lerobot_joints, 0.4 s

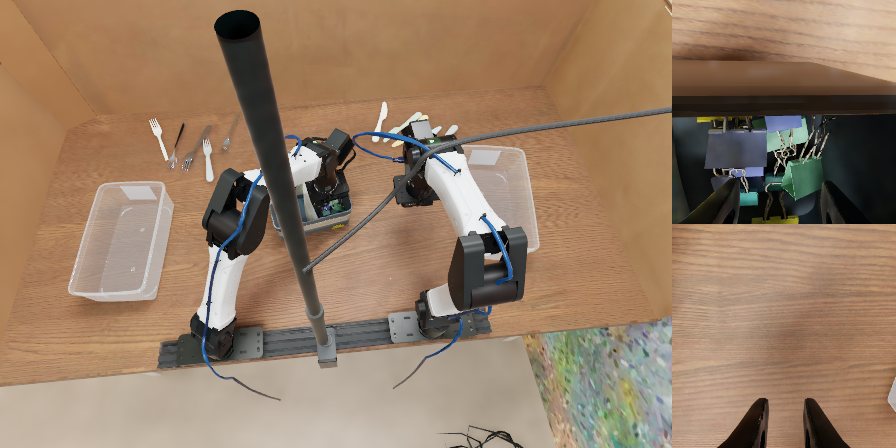R joints 5 79 66 -68 0 5, 268 -232 164, 16 0 -99, 0 -100 0, 19. L joints -39 125 99 -52 -1 -51, 360 -43 60, 14 -11 -98, 18 -97 13, 41. Camera -188 -23 965, 46 -2 -89, -9 -100 -2
{"right_j1.pos": 5.1, "right_j2.pos": 79.1, "right_j3.pos": 66.4, "right_j4.pos": -67.8, "right_j5.pos": 0.5, "right_j6.pos": 4.7, "right_grip.pos": 21, "left_j1.pos": -39.4, "left_j2.pos": 124.8, "left_j3.pos": 98.6, "left_j4.pos": -52.2, "left_j5.pos": -0.9, "left_j6.pos": -50.6, "left_grip.pos": 44}

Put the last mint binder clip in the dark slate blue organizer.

{"right_j1.pos": 5.1, "right_j2.pos": 79.1, "right_j3.pos": 66.4, "right_j4.pos": -67.8, "right_j5.pos": 0.5, "right_j6.pos": 4.7, "right_grip.pos": 21, "left_j1.pos": -39.4, "left_j2.pos": 122.6, "left_j3.pos": 108.9, "left_j4.pos": -64.6, "left_j5.pos": -1.0, "left_j6.pos": -50.5, "left_grip.pos": 44}
